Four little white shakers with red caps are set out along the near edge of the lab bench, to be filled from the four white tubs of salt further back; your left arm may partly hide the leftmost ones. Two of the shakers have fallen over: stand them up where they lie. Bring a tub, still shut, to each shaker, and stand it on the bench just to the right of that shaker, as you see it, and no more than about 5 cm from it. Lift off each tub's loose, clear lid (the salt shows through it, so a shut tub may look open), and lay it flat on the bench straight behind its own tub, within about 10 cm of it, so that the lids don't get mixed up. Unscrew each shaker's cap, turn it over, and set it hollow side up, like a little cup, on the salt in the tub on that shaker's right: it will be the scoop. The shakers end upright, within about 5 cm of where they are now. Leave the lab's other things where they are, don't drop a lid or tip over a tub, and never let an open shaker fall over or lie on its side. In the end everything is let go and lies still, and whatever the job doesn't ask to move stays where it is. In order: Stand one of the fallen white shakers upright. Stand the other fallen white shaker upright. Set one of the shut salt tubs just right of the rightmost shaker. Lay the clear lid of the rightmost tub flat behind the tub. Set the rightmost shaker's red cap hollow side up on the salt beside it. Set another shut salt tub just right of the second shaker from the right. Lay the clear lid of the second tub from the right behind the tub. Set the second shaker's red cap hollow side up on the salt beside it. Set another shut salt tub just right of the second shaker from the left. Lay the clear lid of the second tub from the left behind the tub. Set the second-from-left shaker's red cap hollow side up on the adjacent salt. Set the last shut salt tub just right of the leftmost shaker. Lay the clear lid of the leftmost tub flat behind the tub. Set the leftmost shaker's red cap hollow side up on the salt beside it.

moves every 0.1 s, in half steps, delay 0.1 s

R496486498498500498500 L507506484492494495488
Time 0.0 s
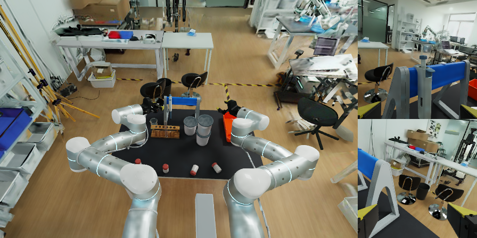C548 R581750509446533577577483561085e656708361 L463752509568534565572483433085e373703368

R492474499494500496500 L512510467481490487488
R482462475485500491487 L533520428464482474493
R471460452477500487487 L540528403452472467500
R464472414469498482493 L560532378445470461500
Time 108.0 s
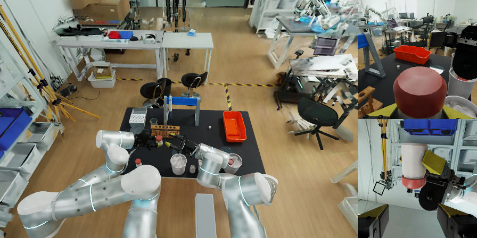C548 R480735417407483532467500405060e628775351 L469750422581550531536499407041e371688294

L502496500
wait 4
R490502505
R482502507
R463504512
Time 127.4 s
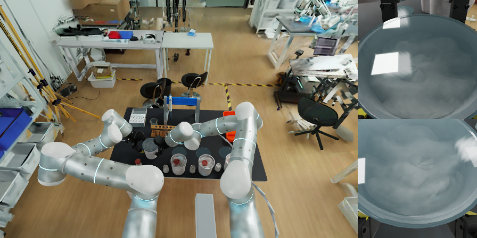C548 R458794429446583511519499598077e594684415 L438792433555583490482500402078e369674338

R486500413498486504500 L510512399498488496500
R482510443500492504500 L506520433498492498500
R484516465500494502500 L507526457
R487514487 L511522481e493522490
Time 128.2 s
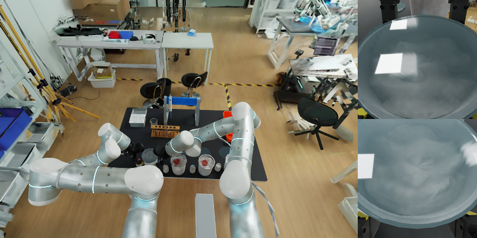C548 R458800414445583506511500599077e591685416 L438798416556583494490500401079e368675322

R510494497 L490504499
R514496497 L486502501
R516498499 L482502503
R512500497 L486502503
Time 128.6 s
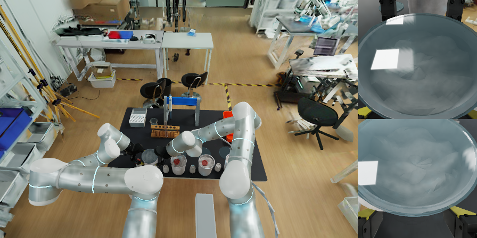C548 R459800413444583506511499599075e591684416 L437799415556582493489499401077e368676322

R506500498 L492500503
hold
hold
R508496499498500498500 L490496501500500502500
R514492499498500494500 L484494501502500506500
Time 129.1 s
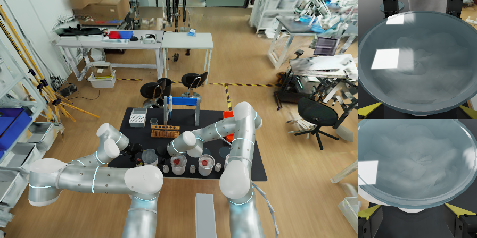C548 R460799413444583506510500599075e593684415 L435799416556582493489499401077e368675322

R524480498499502488500 L474482504503500512500
R524464498499500488500 L470472504503500516500
R512442501500500494484 L480456505503500512483
R506438502500502496484 L492446503501500508483
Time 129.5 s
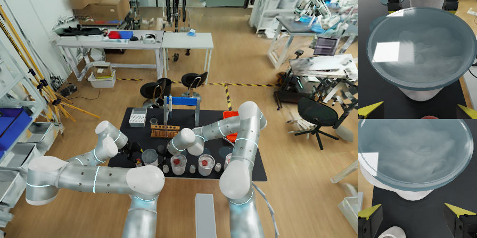C548 R465796413452588505511500599072e598681413 L430795416549587495489500401073e370669321

R492440503500500500492 L504452500500500504491
R484448503 L514460499
R482472503 L522478495
R480486501 L522490497
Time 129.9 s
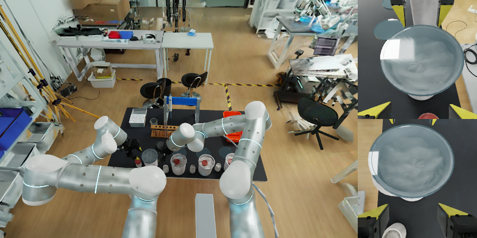C548 R465787413453588505511500599060e603678410 L430786416547588495489500401061e373663318

R482494501 L520498497
R484498503 L516500497
R488498503 L514500497
R490500503 L512500499
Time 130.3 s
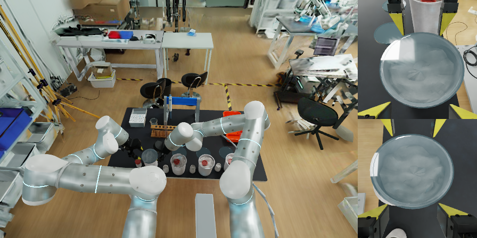C548 R462786413453588505511501599060e602679411 L433785416547588495490500401061e373662318

R490494503 L510496499
R492490503 L508490499
R494476502 L508480497
R494464502 L508470497
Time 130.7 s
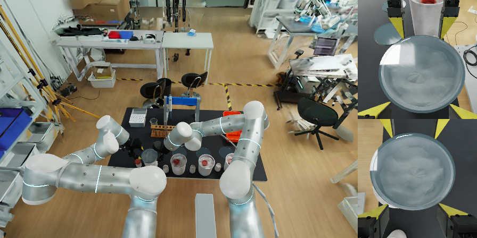C548 R461786413454588505511501599060e602679411 L433784416547588495489500401061e374661318

R494462502 L508470497
R494468502 L508476497
R496480500 L508488496
R494488500 L508496496
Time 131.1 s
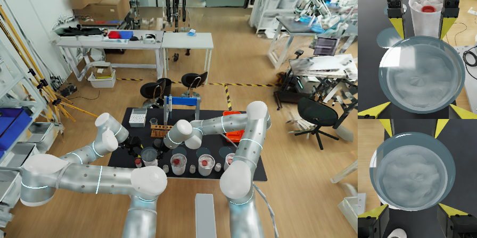C548 R461781413453588505511501599060e604678410 L433779416547588495490500401061e375658316

R496494500 L508500496
R496494500 L508500496
R496494500 L508500496
R496494500 L508500496
R496494500 L508500496
R496494500 L506500498
R494494500 L506500498
R494494500 L506500498
R496494500 L506500498
R496494500 L506500498
R494494500 L506500498
R494494500 L506500498
R497494518 L509500513
R498494534 L510500529
R502494570502500502500 L512500565500500498500
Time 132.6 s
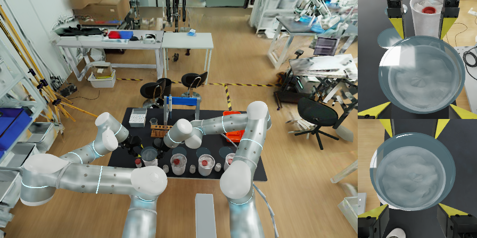C548 R462780415453588504510501599060e604678410 L434779418547588495490500400061e375658318

R504494596502498502500 L514500591500498498500
R505498614 L517502609
R505502618500500502500 L517504613502500502500
R505524604 L514526599500498502500
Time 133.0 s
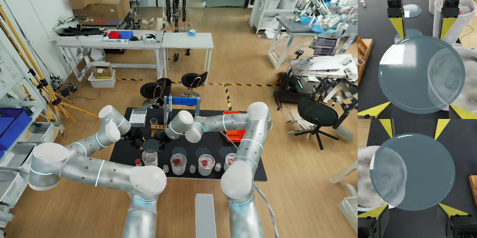C548 R463780433453588504507500600060e605680410 L435779435548588496493500400061e373662333

R504542590500500500500 L514546587
R502578556 L511580553e486568571
R496600532 L508602530500500500500e485580555
R497616508 L506616506
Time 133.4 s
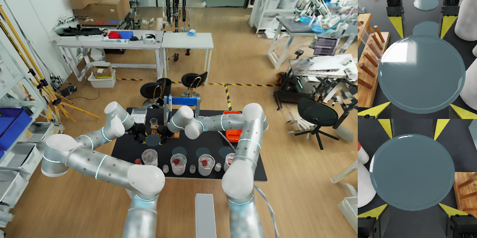C548 R464790448452588504507499600060e600685413 L437789450547588498494501400061e372671348

R496616498 L506616498
R498600494 L508600494
R497584492 L507584492
R496554496 L506554496
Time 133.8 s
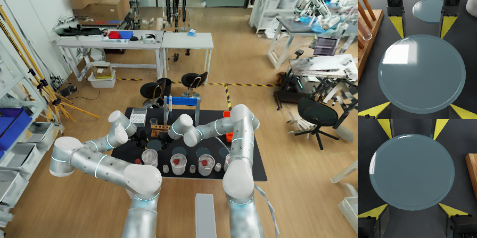C548 R465810449452588504507500600060e590690417 L437809451547588498495501400061e370685355

R494534496 L506534496
R494512500 L500516500
R496504500 L498510500
R502496500 L492504501
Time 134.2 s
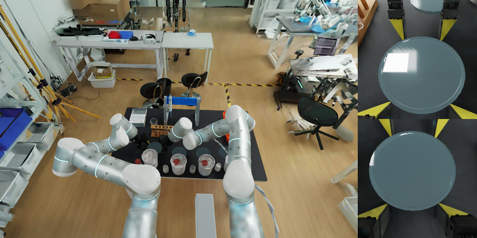C548 R465816449453588503507500600060e585692419 L437815450548588497494500400061e370689357

R510494499 L486502499
R516482499 L478490501
R520474501 L470478504
R518466503 L470470508
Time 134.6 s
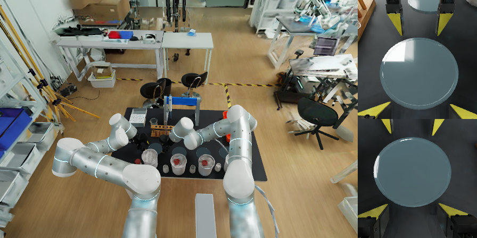C548 R467815448453588503506500600060e588691418 L435814449548588496493499400061e370688356

R516466503 L476468508
R508476501 L488480505
R500488502 L494492504
hold
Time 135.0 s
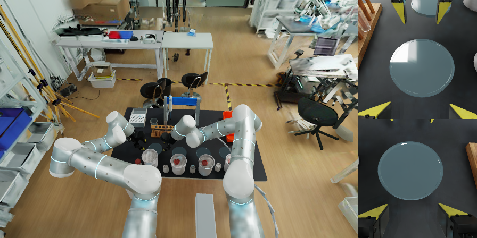C548 R470810449453588504507500600060e593689416 L432809450547588497494500400061e370685353

hold
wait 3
R500482496494506506500 L494484494502494496509
R500464494489512515500 L491468487501490492509
R501426492480524527500 L482440467505482484506
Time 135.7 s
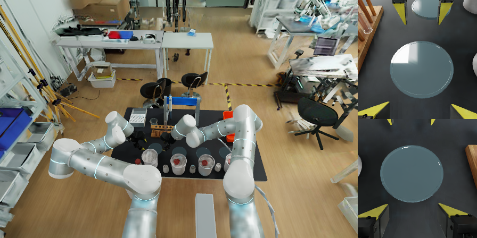C548 R469807448450586502509503600060e596690415 L432807450549587498496500400067e369685350

R505402488470532536500 L477418453506476476500
R505382484463536542500 L463430428508472471500
R507378480459536545500 L458446414508470469500
R506378472455532545500 L455476395506470468500
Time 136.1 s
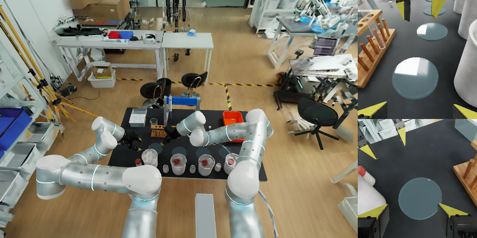C548 R467786447429570499527530592060e612695409 L427794440562577511512505401070e366685326

R504380464453530545500 L453496385504472468500
R501382452451524545500e575564443 L455526387502470466500
R500386440449520545500e563570444 L455544397502472466500e539562361
R498402442456516537500 L466554414500476470500
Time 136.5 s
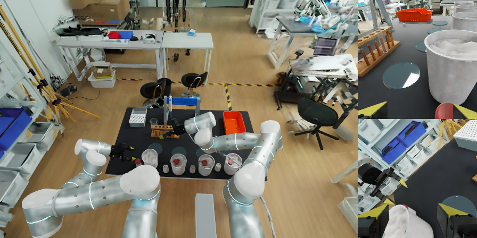C548 R467762440410543496529568568060e628708398 L418794420575560526530504405070e370694295

R497420448466510530500 L468554436501480478500
R498458472481506517500 L482532467499488488500
R501488490494502504500 L491514487498494496500e502496496
Le497488508
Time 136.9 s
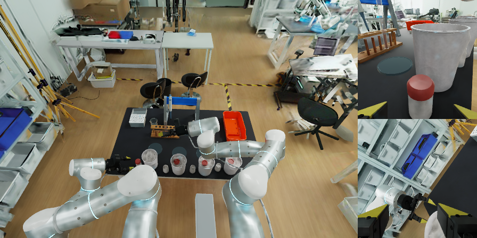C548 R467749432404526495520584551060e634717392 L414802409579550535541500409070e374702282

hold
L506502500
hold
hold
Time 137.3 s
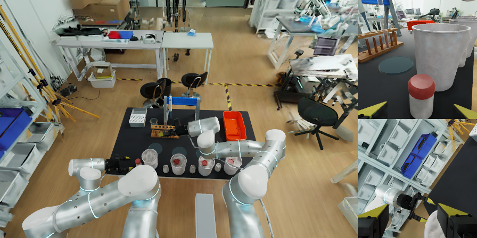C548 R467749432404526495520584551060e634717392 L414802409579550535541500409070e374701283

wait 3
R498500500492502503500 L508508503
R494500500484504503500 L516516507
R490502497472506504500 L537532512
R484502495460508507500 L549544515e482520539
R480502493454508509500 L553542515e483518543
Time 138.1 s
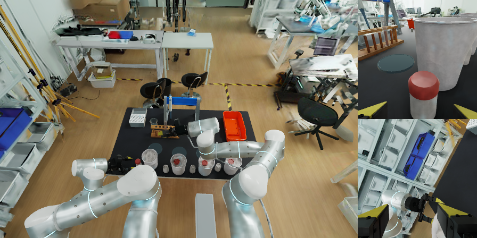C548 R466749433403523495520591535060e633719392 L417807412578550536542500409070e373704285

R480502493452508507500 L551536511
R480502493452508507500 L537524510
R478500493454506507500 L522514507
R477502491452506507500 L508506503
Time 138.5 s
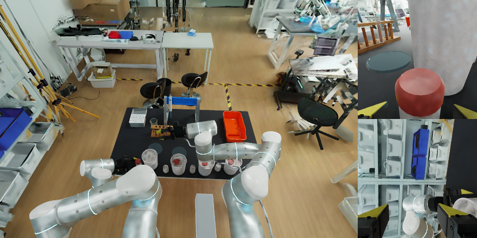C548 R462749433401515495515599499060e631724393 L425813414579550535541500409070e371708291

R480502495452506509500 L504502500
R479502491452504509500 L502500500500502500460e495486512
R480504495452502507500e486518507 L500500500500502500460e495484514
R480502495452502507500 L502502500500500502470
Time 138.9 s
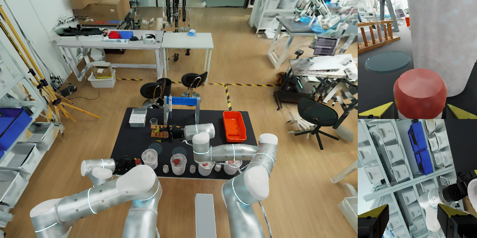C548 R458750432400507495509592463060e628730394 L426813414579550535541500409048e370708292

R480498495450502509500 L502502498500500500485
R480498495452500509500 L500494496500500500485
R480502495452500507500 L492486499500500500485
R480502499452498507500 L486458501500498500490e502456496
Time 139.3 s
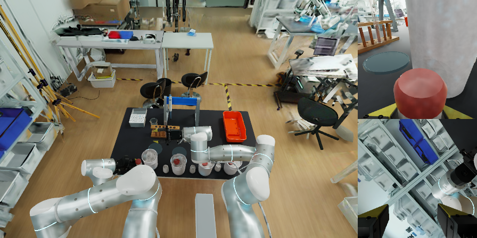C548 R454749432400499494503572431060e625734395 L427813414579550535540500408041e370706293

R480502499452498507500 L482434503500494500490e505440488
R482504503452498507500 L484404501500488502490
R482502499452496507500 L488386501500484502490
R482504501452496507500e487500511 L497376512502480500490
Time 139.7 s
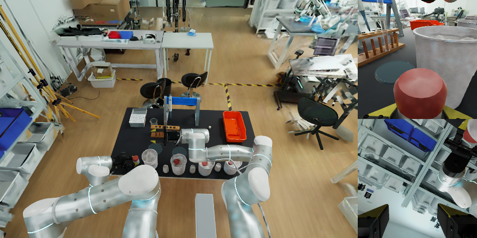C548 R450749431401492494502542409060e622737396 L423799414577551539546498411041e372696288

R480502501452494507500 L508378524504478500490
R482496501458494507500 L533388544504480500490
R484498505464496506500 L550396561504480500490e499458518
R490502503476498504500 L562410564504484498490e489466541
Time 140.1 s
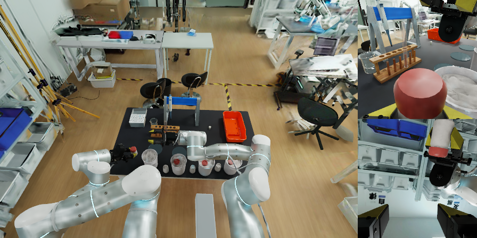C548 R447750431401484494504509400060e620737397 L423777421568551552561499421041e376686282

R494504502488498501500 L570422558502488498490
R496502502 L553448539502494498490
L536468524
L511488511
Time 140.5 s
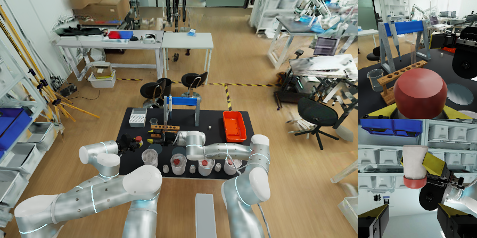C548 R446750431402483494506500400060e619738398 L433764431564550559568499427041e374683288

L502496506
hold
hold
hold
hold
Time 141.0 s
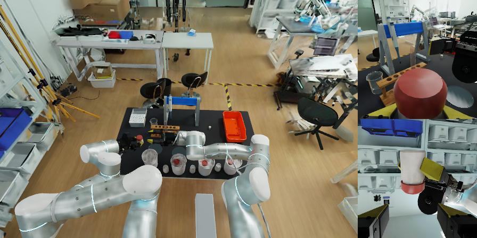C548 R446750431402483494506500400060e619738398 L434763432564550559568499426041e374682289

hold
hold
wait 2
R490500499
R480502499
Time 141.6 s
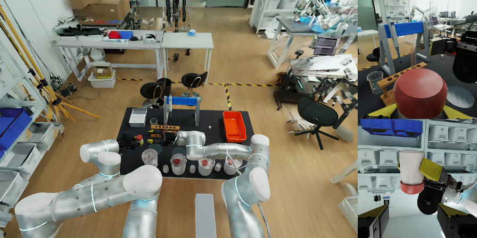C548 R445750431402483494506500400060e618738398 L434763432564550559568500426041e374682290

R460504499
R446508497
R444506496
R448506495
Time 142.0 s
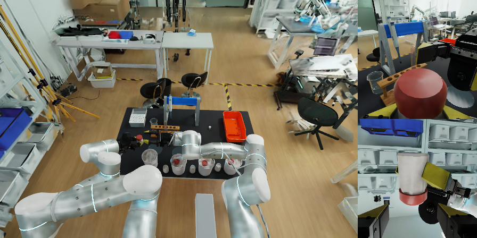C548 R437751431402482495505500400060e612741401 L433763432564550559568500426041e374682290

R462506498
R472504498
R484506499
R492502501
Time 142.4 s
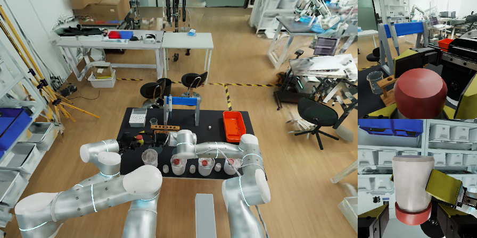C548 R430751430402483494506500400060e605744404 L434763432564550559568500426041e374682290

R498502502500502500464 Le500490504
R498500500500502500464 Le500490504
R500498498500500500479 L504500498
R500500498500500500484 L504500498
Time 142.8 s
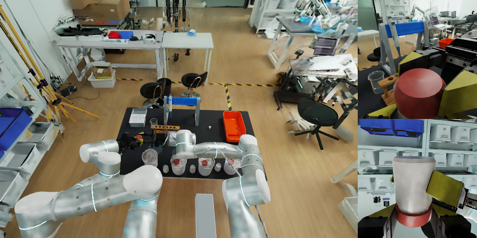C548 R430752431402483495505500400041e604745404 L433763432564550559568500427041e374681290

R500500500500500500484
R500498500500500500484
hold
L504498500500504500490
R500500498500494500490 L504498498500516500490
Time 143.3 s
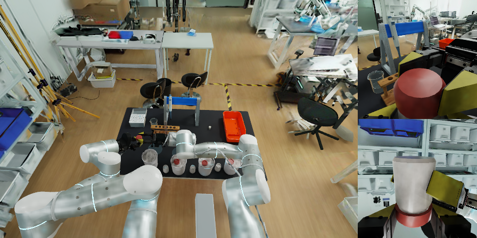C548 R430752431402483495505500400041e604744404 L433763432564550559568499427041e374680290

R500500500500490500490e505448522 L504500500500526500490
R498500504502488500490 L498500504500534502490
R498498504502486500490 L498498504502540502490
R498500506504486498490 L496500504500542502490
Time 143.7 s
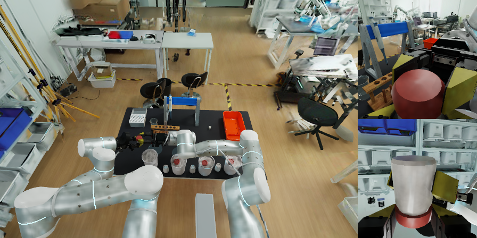C548 R430752429403481487513499401041e605736407 L434763431575549544551499414041e373676295

R499500508504486498490 L494502506500542502490
R499500510502488498490 L493500508500542502490
R497502510504488498490 L493502508500542502490
R499500510504488500490 L493502510500542502490
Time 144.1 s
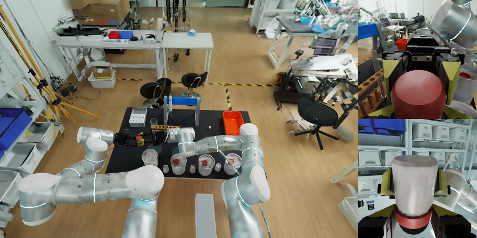C548 R430751428404482477524499403041e603725411 L435763429585549519522499402041e371672307

R499502510502486500490 L493504510500542504490
R499502510502486498490 L493504510500542504490
R497502512504488498490 L491504513500540502490
R499502512502488500490 L491504513502540502490
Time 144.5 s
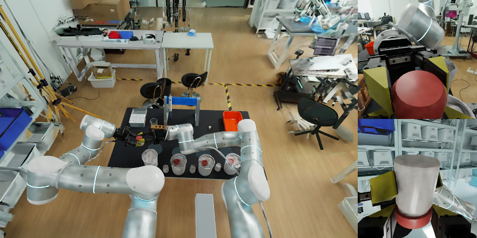C548 R430751428408482466534499406041e601719414 L435763428587549491490499400041e370670323

R499502510502488500490 L491504513502540504490
R499506512504490498490 L491504515500532504490
R499504512502494498490 L491504517500522504490e504508558
R499498508 L493510512500510502490e500514530
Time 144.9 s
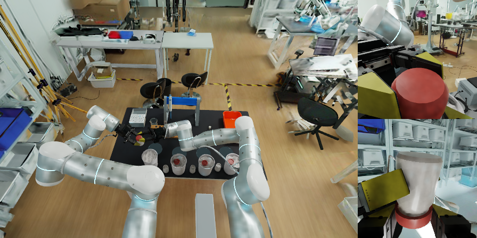C548 R430751429411482459542500409041e597714415 L435763428581549469465500406041e371670338

R500492506 L495512512
R500486502 L495514508
R500484502 L492516506
R500490500 L492512506
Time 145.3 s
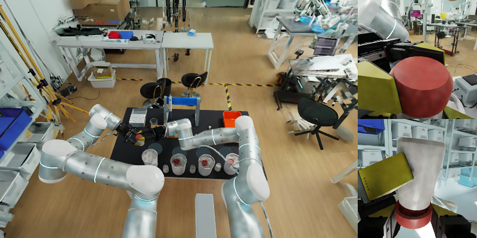C548 R430749430411482458543500410041e597714416 L435765429580549466461500408041e370672342

L492506506
L492502506
L492502506
L492502506
L494502504
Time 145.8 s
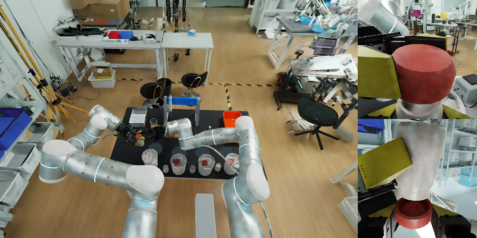C548 R430748430411482458543500410041e597714415 L435766429580549467462500408041e370673342

L496502502
hold
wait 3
R512500505506500500490 L496504500
R525500510510500501490 L492510501
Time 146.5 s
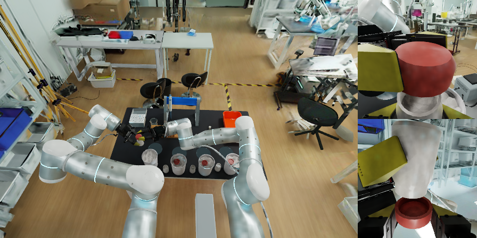C548 R430748429411483458543501410041e598714415 L434766430580550467462500407041e370673342

R537504514533504508490 L486520493500494500490
R543512511555506513490 L481526485500490502490
R536518504571508516490 L478528469500484502490
R528524494585506519490 L480528461500478500490
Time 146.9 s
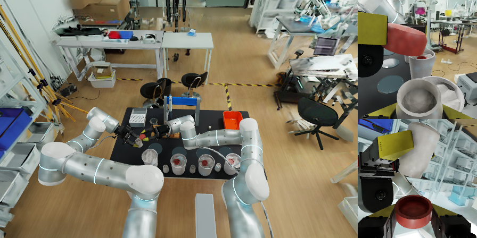C548 R437751430411492455540532414041e604717412 L431771429581551472467500406041e369674338

R525522484589500520490 L483526453498476498490
R525524484589496520490 L483526451498476500490
R523526487587492521490e521500489 L485526453498478500490
R521526487587490521490e519496491 L487524453498478498490
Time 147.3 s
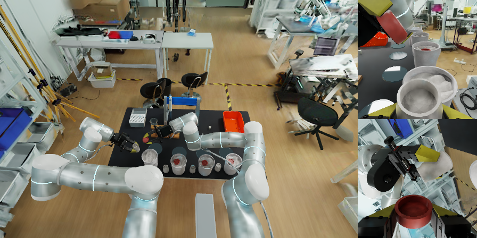C548 R442757427412510454531585458041e610720409 L426777422584553486483500401041e368675324

R515526483587484519490 L487528457498476498490
R511526479587480519490 L487528459500476500490
R505528484585476519490 L496534468500478498490
R503530482583472519490 L503538480500478496490e500540444
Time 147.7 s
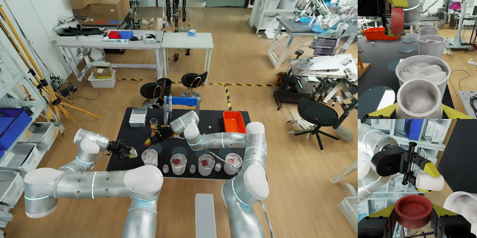C548 R445763423415528455517595526041e612719408 L422783416585553500500501400041e369678311

R499532482583466519490 L509546487498478496490e499548452
R499534480583464517490 L510546493500476496490
R499532482581460517490 L510546495500478496490
R499530480579456517490e485480511 L512548493500478494490
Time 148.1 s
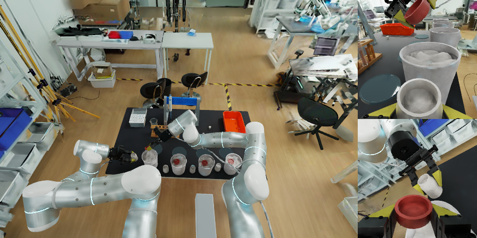C548 R445770418422545457490560580041e611719409 L422793415584552514516501401041e368687302

R497528484573456515490e481476513 L510546493500478496490
R497526482569454512490 L512544493498480496490
R495516488551466509490 L510528495498486496490
R496508496530480506490 L510518495500492496490
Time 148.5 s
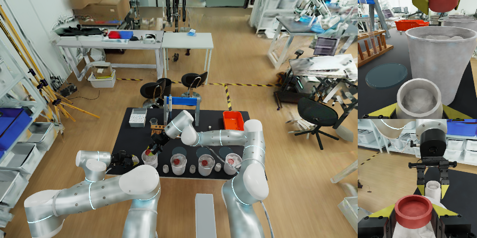C548 R445776414430559460457510590041e608716410 L423802414582551526531500405041e369695297

R498506498514490503490 L504506498
L504500498
hold
L502498500
